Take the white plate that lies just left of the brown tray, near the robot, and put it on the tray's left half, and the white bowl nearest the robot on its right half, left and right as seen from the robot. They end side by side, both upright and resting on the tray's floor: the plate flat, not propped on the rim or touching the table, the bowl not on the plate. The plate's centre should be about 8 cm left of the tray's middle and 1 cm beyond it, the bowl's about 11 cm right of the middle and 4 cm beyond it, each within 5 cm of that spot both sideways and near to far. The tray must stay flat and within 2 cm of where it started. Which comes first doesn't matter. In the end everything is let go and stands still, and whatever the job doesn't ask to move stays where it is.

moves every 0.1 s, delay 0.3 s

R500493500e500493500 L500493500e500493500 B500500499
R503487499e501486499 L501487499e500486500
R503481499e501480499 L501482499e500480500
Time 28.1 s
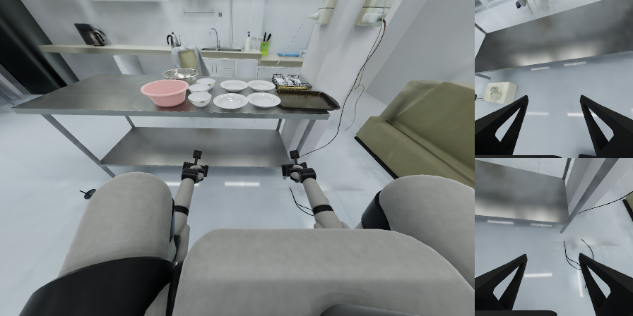C546 R590654381513567573598481501089e578600265 L444655378485567572597522500089e458600262

R503479499e500478499 L501479500e500478500
R502478499e500478500 L501478500e500478500
R502478499e501478499 L500478500e500478500
R503479499e501478500 L500479500e500478500
R503479499e500478500 L501478500e500477500
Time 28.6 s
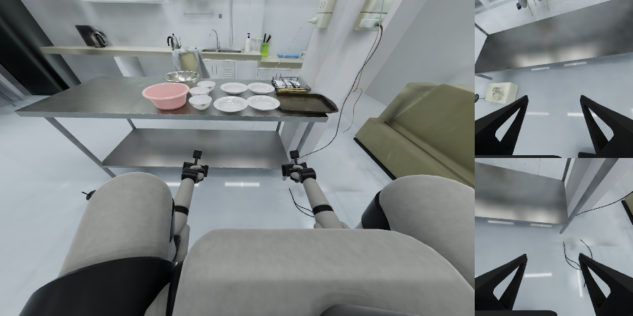C546 R587658380513567573598481500089e575604264 L442659379485567573597522499089e455605263

R502479499e500477500 L501479499e500477500
R502478499e501477499 L501479499e500477500
R503478499e501478499 L501479500e500478500
R502478499e500478500 L500478500e500478500
R502479499e500478500 L500478500e500478500
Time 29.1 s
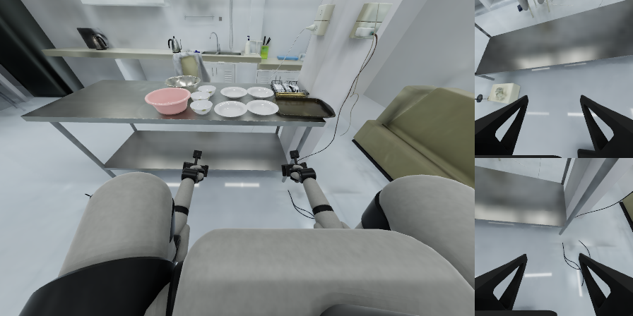C547 R584660383513567573598481501089e572606266 L438662380485567572597522500089e452607264

R503479499e500477500 L501479499e500478500
R503478499e501477500 L501479499e500478500
R502478499e501478499 L501479500e500478500
R502478499e500478500 L501478500e500477500
R502479499e500478500 L501479500e500478500
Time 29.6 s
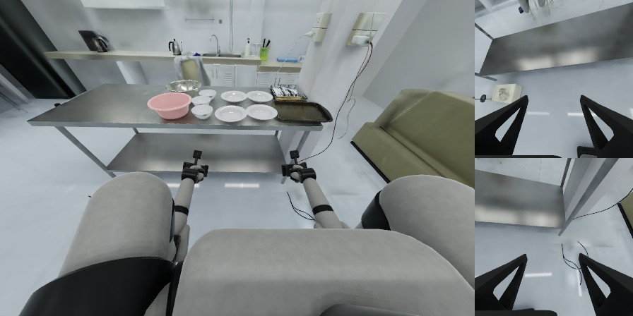C547 R588659382513567573598481501089e577605266 L443660379485567572597522500089e456605264

R503479499e500477500 L500479499e500477500
R503479499e501478500 L500478499e500478500
R503478499e501478499 L501478499e500478500
R503478499e501478499 L501478500e500478500
R502478499e500478500 L501477501e500477501
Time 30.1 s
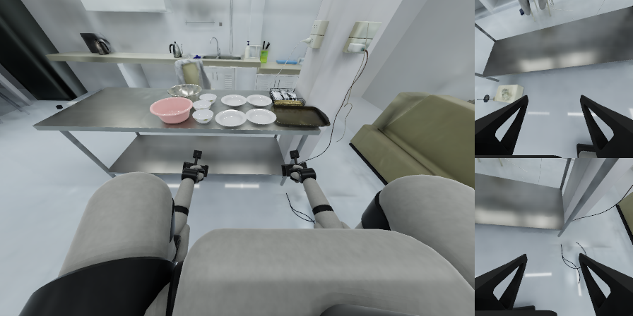C546 R587662386513567573598481500089e575608269 L441664384485567572597522499089e454609268

R502478499e500478500 L501477501e500477501
R503479499e500478500 L501478500e500477500
R503484499e501483500 L501484499e500483500
R502491499e501490499 L500491499e500490500
R503496499e500495500 L499496500e500495500
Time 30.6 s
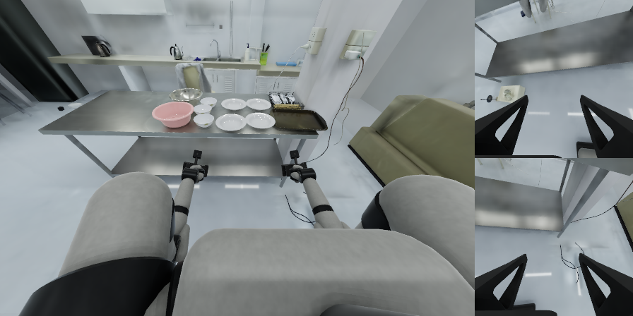C546 R587657384512567573598481501089e576604267 L442658381485567572597522500089e455604265

R503499499e500497500 Le500496501
R503499499e500497500 Le500497500
R503499499e500497500 Le501497500
R503499499
R502499499
R502499499
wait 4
R495494495500497497500 L499502491498500499500
R489490489500493493500 L497506481496499499500
R480484480499487488492 L494513466493499498500
R476484471498484485492 L491519454490499497500
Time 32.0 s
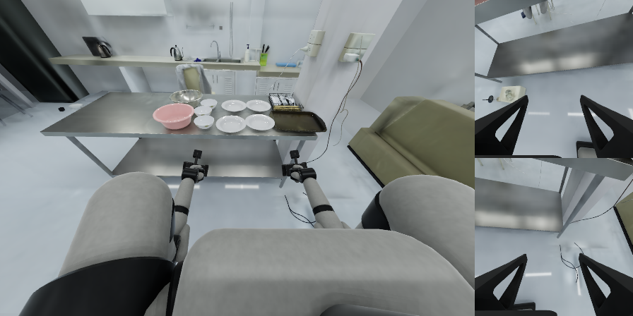C547 R589659380513567573598480500089e577606263 L443661379485567572597522499089e456607262

R474479468499482482488 L489522446488499496500
R474478466498481481493 L489522442487498496500
R472477466498480481489 L489522441487498496500
R474475467499480480493e532479486 L490523441487499495500
R473475467499480480490e532474493 L490522441488499495500
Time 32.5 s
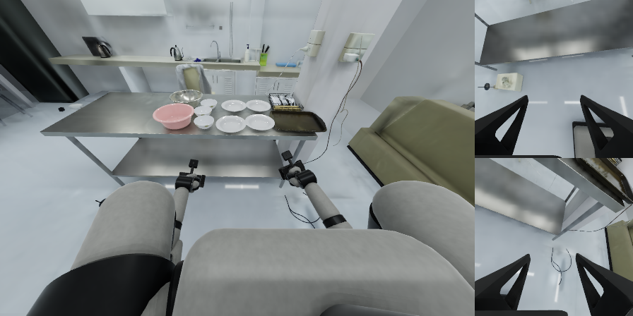C547 R577648370510564576588458524076e588604254 L440668360487578561598518498089e452609251

R470477466498480482494 L490522441488499496500
R472476468498480481490 L491522441487499496500
R475468474500480480493 L491522441487498496500
R474468474500479480489 L490520443488498496500
R474467475501479481493 L492520442488499495500
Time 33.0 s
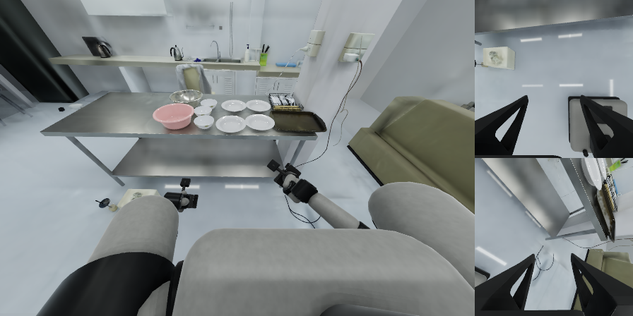C547 R561637352504564577556435551060e603592250 L435680331492590542599510497089e449609235

R477468479501482482491 L492518447488499496500
R478470482501484483495e503453533 L493516453489499497500
R484475489502488488494e500461528 L495512466493499497500
R491479497503491491500 L494508475495499498500
R495487502502496496500 L497504487497500499500
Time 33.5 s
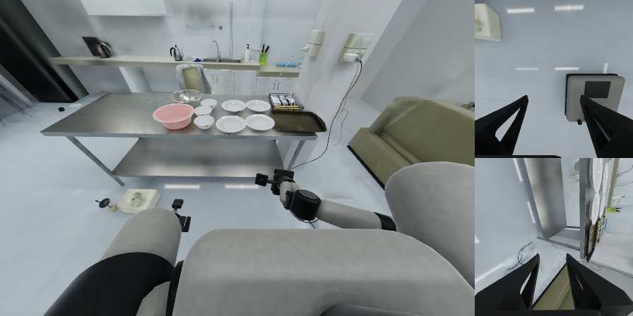C547 R548626338498565576515425565045e612574259 L430690305496597523600504499089e446606223

R496496500 L499501495
hold
hold
hold
B505500500
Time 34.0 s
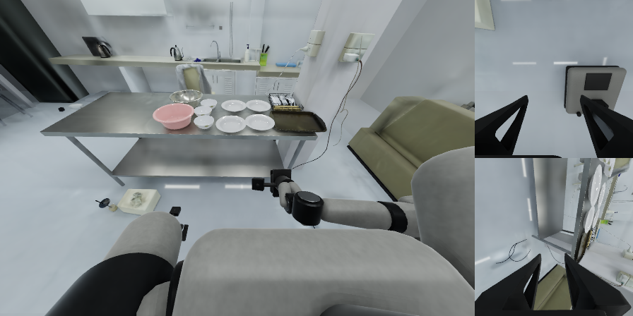C547 R543619333496565576497424565040e612562267 L429693296498599516600502499089e445605220

B510499500
B515499500
B518499500
B519499500
B519499500
B519498500
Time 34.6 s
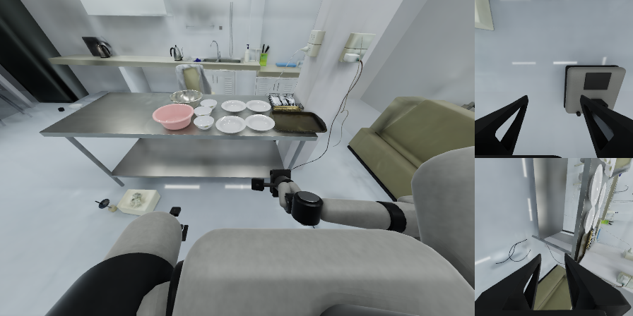C547 R543619334496565576497424565040e612562268 L429694296499599515600501499089e445605220

B519498500
B520498500
B520498500
B520498500
B520498500
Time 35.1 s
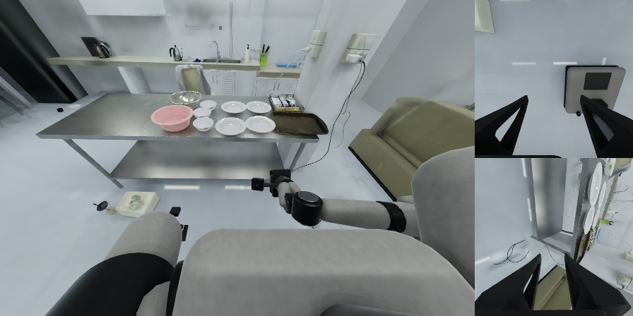C547 R542614334497565576498424565040e611557267 L427688297499599515600501498089e443599221

B519498500
B519498500
B519498500
B519498500
B520499500
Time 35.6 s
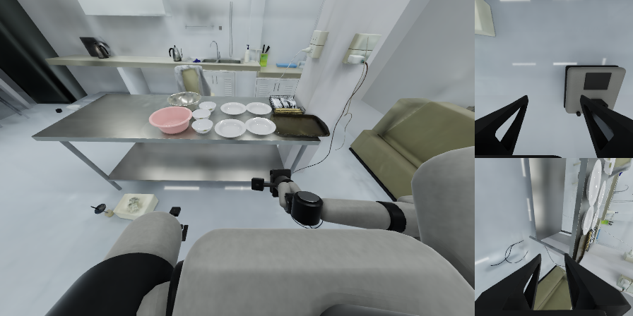C546 R542618336497565576498424565040e611561270 L428692300499599515600501498089e443603224

B520499500
B520499500
B520498500
B519498500
B519498500
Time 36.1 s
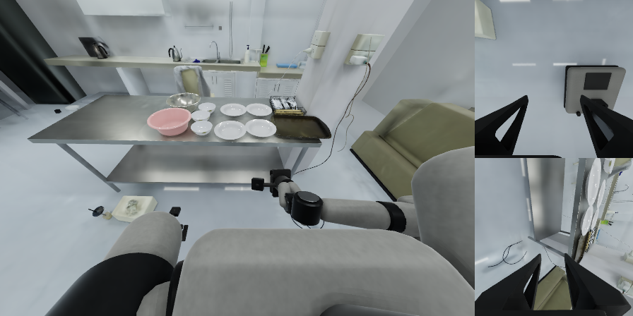C546 R542622335496565576497424565040e611565269 L428696297499599515600501499089e444608221

B519498500
B519498500
B520498500
B520498500
B520498500
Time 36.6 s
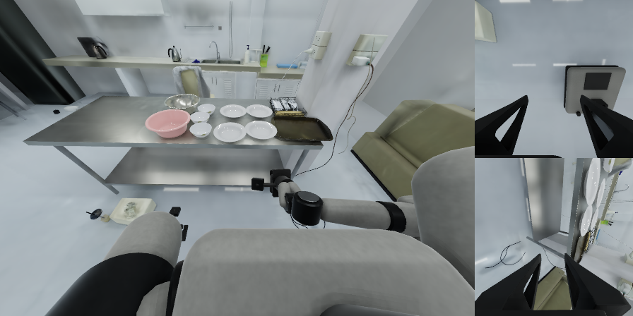C546 R536618338496565576497424565040e606561272 L422693299499599515600501500089e439604224

B520498500
B519498500
B519499500
B519499500
B519499500
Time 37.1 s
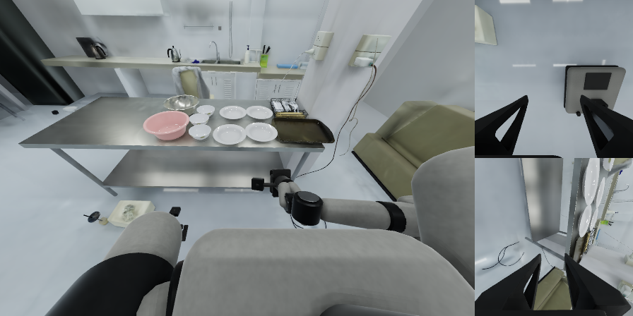C546 R540615337496565576497424565040e611558271 L427689298499599515600501500089e443600223

B520498500
B520498500
B520498500
B520498500
B519498500
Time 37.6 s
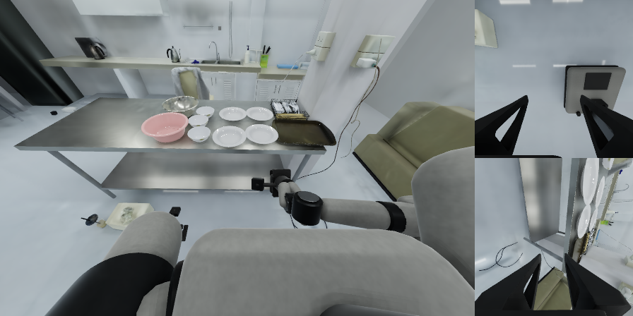C546 R537619338496565576497424565040e607562272 L423694299499599515600501500089e440605223

B519498500
B519498500
B519498500
B520498500
B520498500
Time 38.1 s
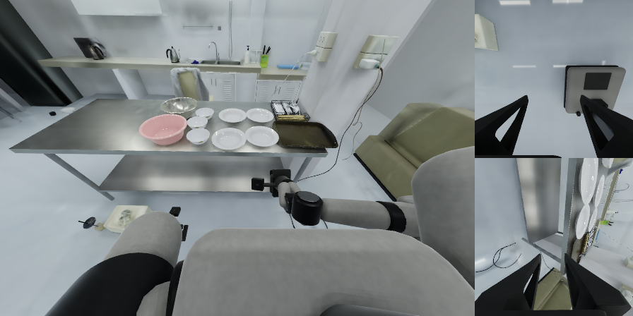C546 R540619340496565576497424565040e610562274 L426693302499599515600501499089e442604226

B520498500
B519499500
B519499500
B519499500
B519498500
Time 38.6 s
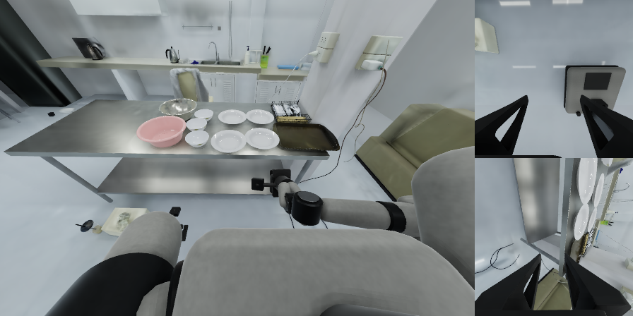C546 R542617332496565576497424565040e612560266 L428691294499599515600501499089e444602218

B520498500
B520498500
B520498500
B520498500
B519498500
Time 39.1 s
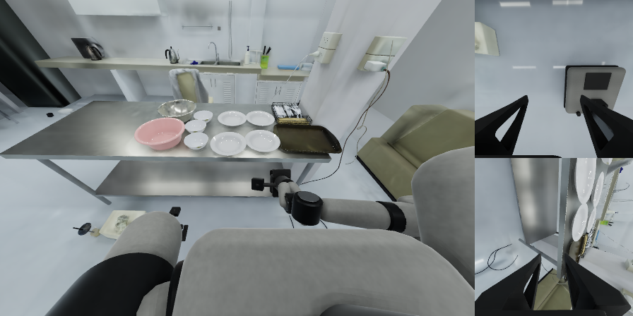C545 R539617336497565576498424565040e608560269 L425691300499599515600501498089e440603224

B519498500
B519498500
B519498500
B520498500
B520498500
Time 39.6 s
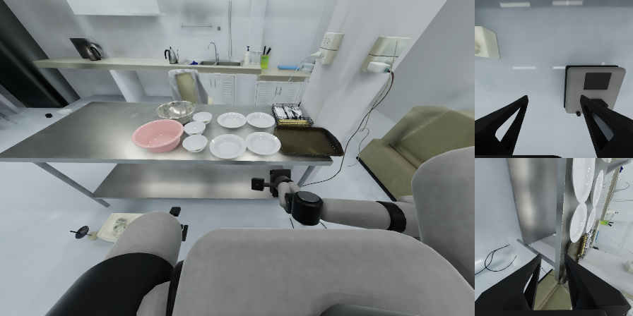C546 R538613335497565576497424565040e607556268 L424687297499599515600501499089e439598222

B520499500
B520499500
B519499500
B519498500
B519498500
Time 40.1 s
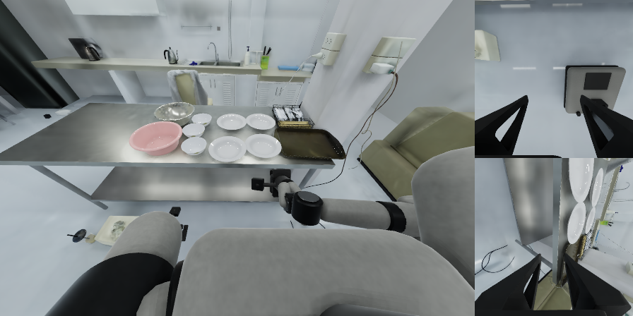C546 R541616337496565576497424565040e611559271 L427691298499599515600501499089e444602222

B519498500
B520498500
B520498500
B520498500
B520498500
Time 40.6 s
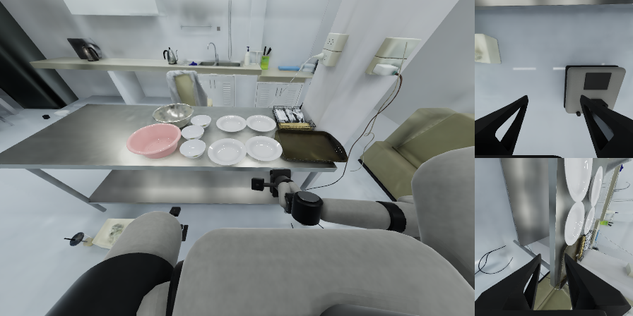C547 R542619335496565576497424565040e612562269 L428694297499599515600501499089e445605221

B519498500
B519498500
B519498500
B519498500
B520499500
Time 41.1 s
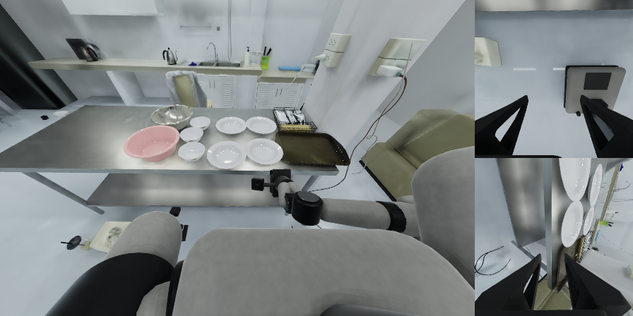C547 R539619335497565576497424565040e608562268 L425693297499599515600501499089e441604221

B520499500
B520499500
B520498500
B519498500
B519498500
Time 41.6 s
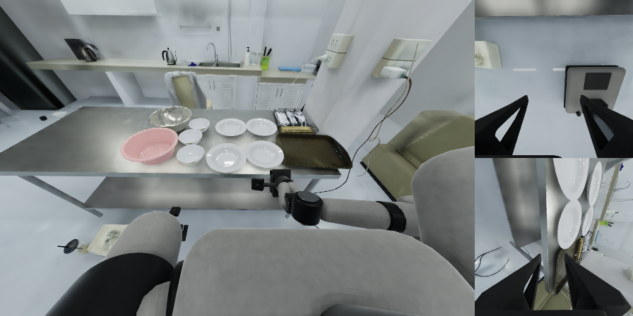C546 R540619335497565576497424565040e609562269 L426693298499599515600501499089e442604222

B519498500
B520498500
B520498500
B520498500
B519498499
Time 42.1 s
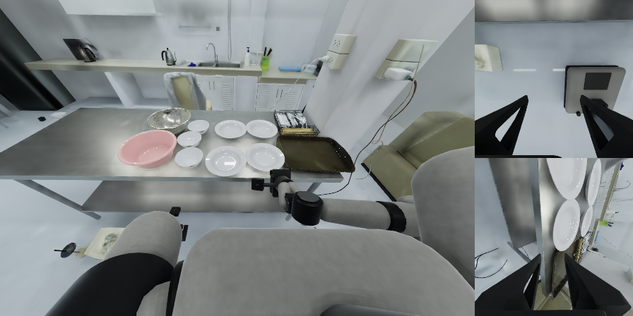C547 R540617335496565576497424565040e610560269 L427691296499599515600501500089e443602221

B519498500
B519499500
B519499500
B520499500
B520498500
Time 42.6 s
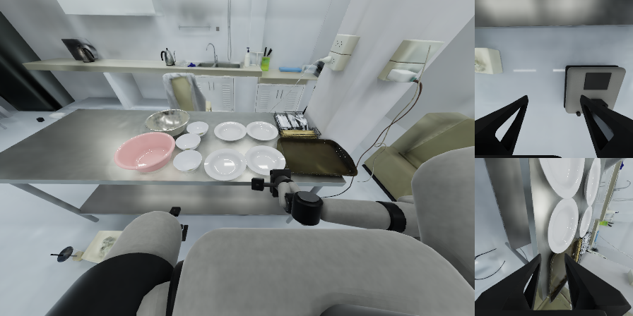C546 R543614338496565576497424565040e613557272 L430688300499599515600501499089e446600225

B515498500
B510498500
B505499500
hold
hold
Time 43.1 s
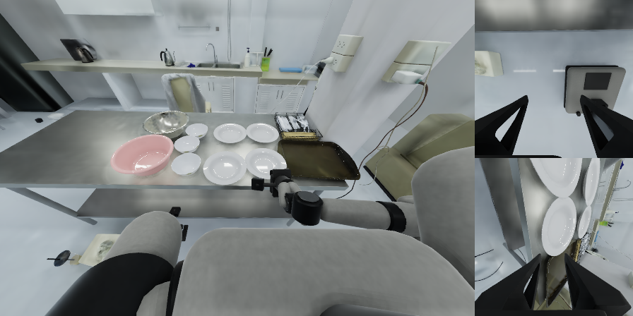C546 R541618337496565576496424565040e611561271 L427693298499599515600501500089e444604222

hold
R504509501503498500500
R508519501506496500500
R515534499509494501492
R520544497510493501492
R518539496508495500494
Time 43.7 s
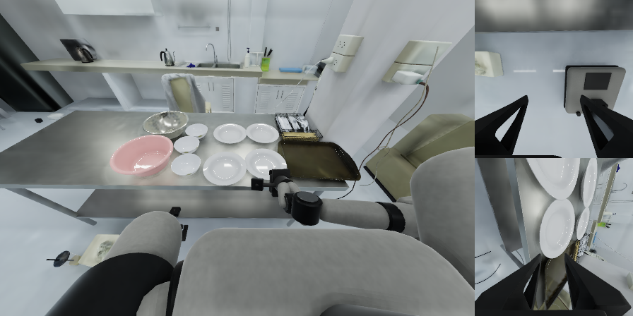C546 R540619337493562578496422562039e611563270 L427693297499599515600501500089e444604222

R512529494505496500500
R503510498504498501500
R502502500
R500499499
hold
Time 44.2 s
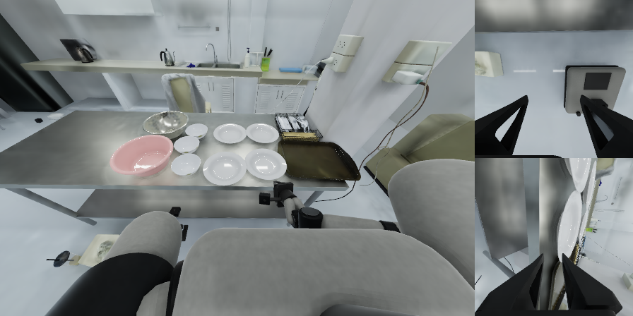C546 R547636337485551585491414551030e613568262 L427693297499599515600501500089e444604222

hold
hold
hold
hold
hold
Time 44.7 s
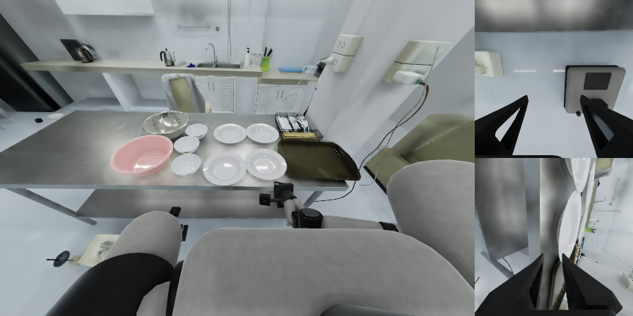C546 R547636337485550585491414550030e613568261 L427693297499599515600501500089e444604222

R499501510
R498503519
R496506526
R493505528
R494504527e492514503
R493503523e493514501
